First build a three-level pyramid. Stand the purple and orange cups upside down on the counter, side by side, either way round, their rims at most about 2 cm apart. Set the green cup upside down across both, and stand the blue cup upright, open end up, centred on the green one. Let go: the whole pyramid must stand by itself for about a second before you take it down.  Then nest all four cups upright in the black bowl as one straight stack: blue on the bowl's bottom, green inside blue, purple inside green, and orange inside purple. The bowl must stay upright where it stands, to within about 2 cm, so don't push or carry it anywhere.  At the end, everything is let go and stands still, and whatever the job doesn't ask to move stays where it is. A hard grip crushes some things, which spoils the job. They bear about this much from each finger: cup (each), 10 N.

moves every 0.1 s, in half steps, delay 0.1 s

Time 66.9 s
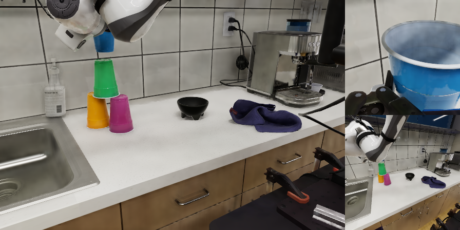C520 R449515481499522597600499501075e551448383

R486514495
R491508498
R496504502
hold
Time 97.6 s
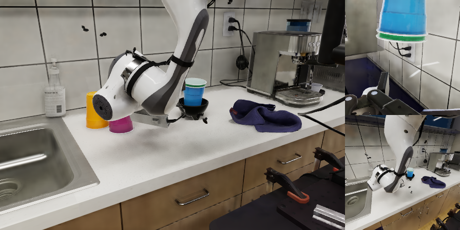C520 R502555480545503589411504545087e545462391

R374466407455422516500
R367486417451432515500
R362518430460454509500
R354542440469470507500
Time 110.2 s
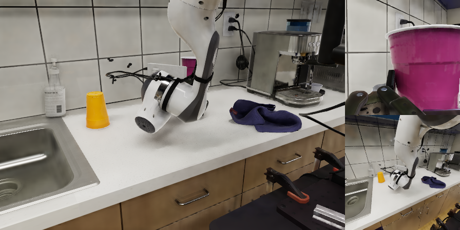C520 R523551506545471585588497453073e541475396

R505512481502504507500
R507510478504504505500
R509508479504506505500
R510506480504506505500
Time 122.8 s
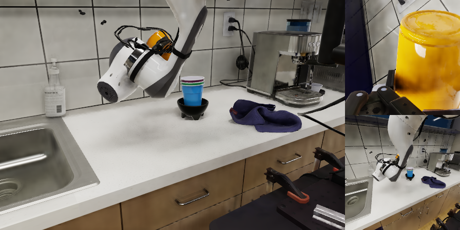C520 R501531503545478586446570546073e545466395

R639506520577532596500
R617526515573532579500
R579526503555526553500
R547518491538522532500
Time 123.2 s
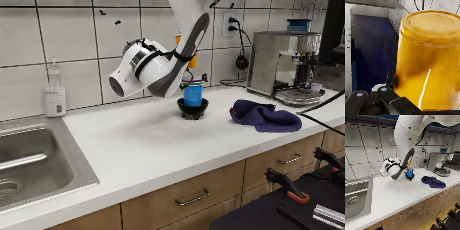C520 R521534509566479572429516569073e546471401

R524498483522518514500
R513482477512516507500
R511472476508514503500
R512468474504514501500
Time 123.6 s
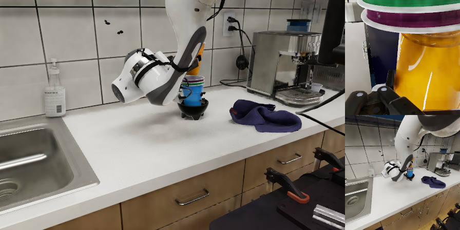C520 R524539511570478568430501572073e545478404

R514468473503514500500
R514470473501512498500
R508474476501510498500
R505480481500506497500
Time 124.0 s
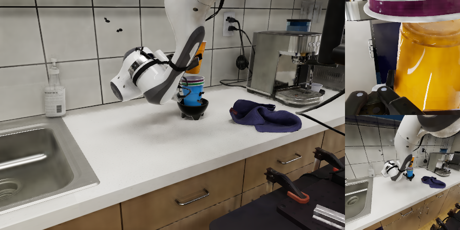C520 R525537509573477565433499574073e545479404

R501486488
R502490494
R503494500
R504496501
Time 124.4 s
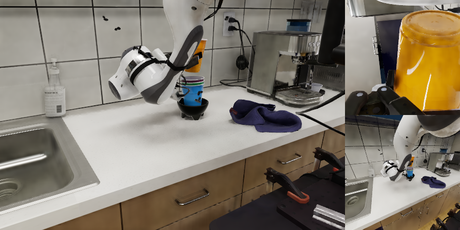C520 R525535507574477563435499576073e545478403

R504498501
R504500501
R504502501
R504502501
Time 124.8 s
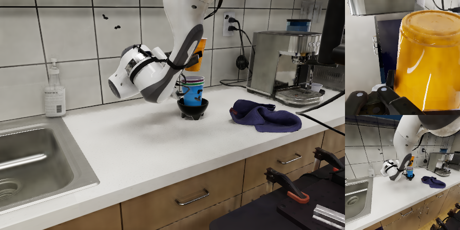C520 R525535507574477563435500576073e545478403

hold
hold
R500500503
R499502504
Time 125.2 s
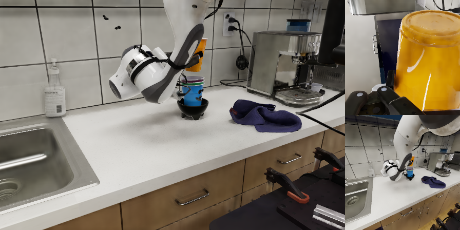C520 R525535507574477563435500576073e545477403

R499502504
R499504504
R498504503
R498504503
R498504503
R498502503
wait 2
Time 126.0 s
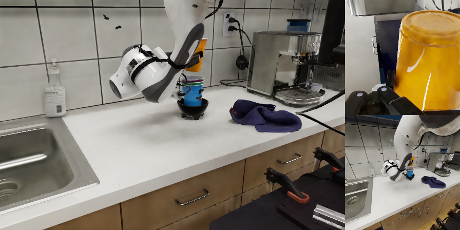C520 R525535507574477563435500576073e545477403

hold
R497504500505500496500
R494506498508500493500
R492516497511500489500
R489524494515500484500
R489536491515500484500
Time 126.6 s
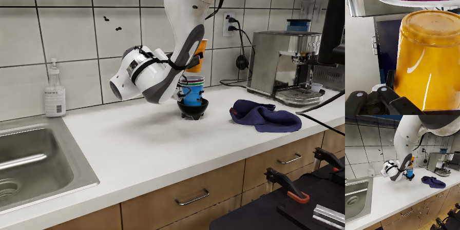C520 R526536507573476564434500575073e545478403

R487546490517502485500
R491550483514502488500
R494552478512502491500
R494546478511502493500
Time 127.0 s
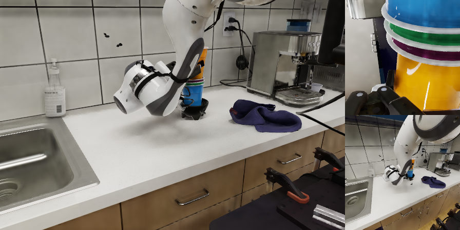C520 R527544507572472564434501575073e543484404

R496540479511504493500
R494526482509504495500
R491516485509504495500
R483506489508506496500
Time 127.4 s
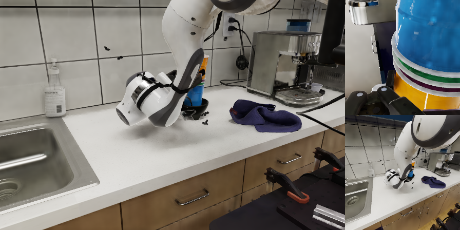C520 R527551505571470564433501574073e542489404

R478500493508506496500
R475498493508506496500
R475498490506506495500
R477498487506506492500
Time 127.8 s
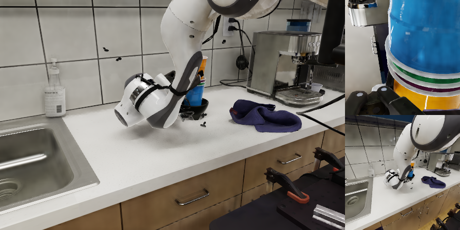C520 R526552505571471564433499574073e542491404

R481498485506506492500
R482496484506506492514
R484496482506506492514
R480496480505506491511
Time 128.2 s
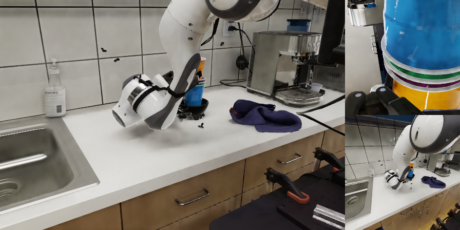C520 R524552505571470564433498574080e541492403

R476496476503506492500
R472496471503506492500
R469496468503508492500
R470498467503508492500
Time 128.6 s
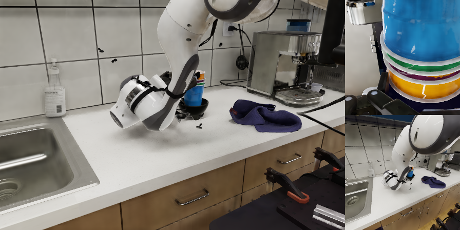C520 R522551504570470564432499573087e540493402

R473500466505508494500
R481502470504508495500
R485502473504510495500
R489502479502510494500
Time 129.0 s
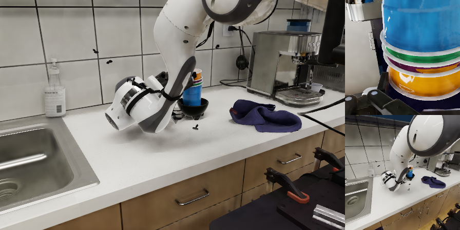C520 R518551501570469565432499573087e539494401

R492500481502510494500
R495502484502510494500
R496502482504510495500
R496502482502508497500
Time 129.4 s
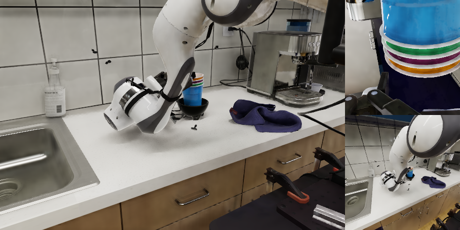C520 R518551501570469564432499573087e539495400

R496502482502508497500
R494502485502506497500
R493498492
R494496498
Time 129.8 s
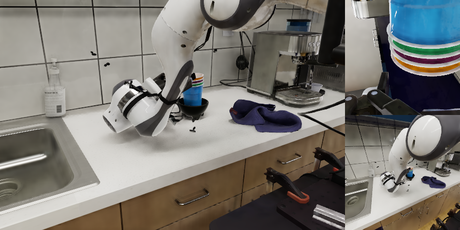C520 R518552499571467562434500575087e538497400

R498494503
R502494504
R502496504
hold
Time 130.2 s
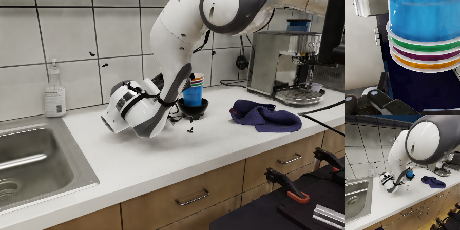C520 R517551499572467561435499576087e538498399

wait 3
R495500494
R487500487
R470492474
R457486461
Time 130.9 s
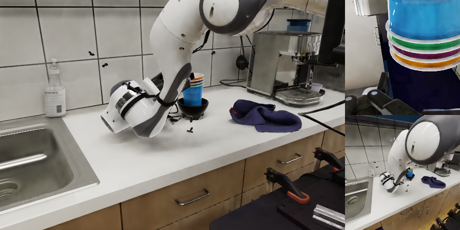C520 R516551498571466561434499576087e537498399

R445468450
R439456445
R445448450
R455446457
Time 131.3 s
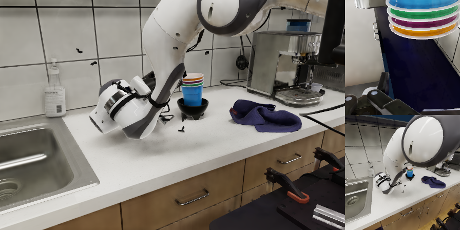C520 R508547491571466562434499575087e535498395

R472454473
R487464485
R496478495
R504486498
